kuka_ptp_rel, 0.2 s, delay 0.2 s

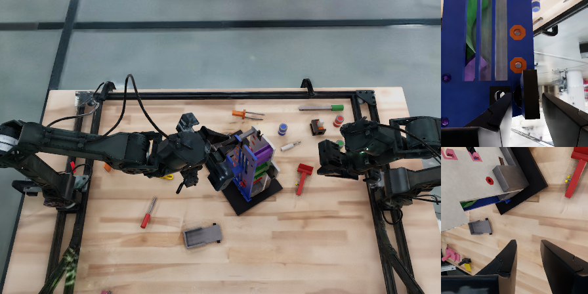R joints -3 49 52 -58 -1 89, 9 -236 219, 2 58 -82, -3 -82 -58, 19. L joints -4 90 73 -16 -30 162, 61 0 281, 46 -75 -46, 85 52 0, 24. Camera -310 11 1041, 43 1 -90, 0 -100 -1

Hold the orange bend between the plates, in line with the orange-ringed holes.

R: GRIP(19.6)
L: PTP_REL {A1 -1.02, A2 -2.10, A3 -0.78, A4 -1.45, A5 -0.82, A6 -0.64}
L: GRIP(24.6)
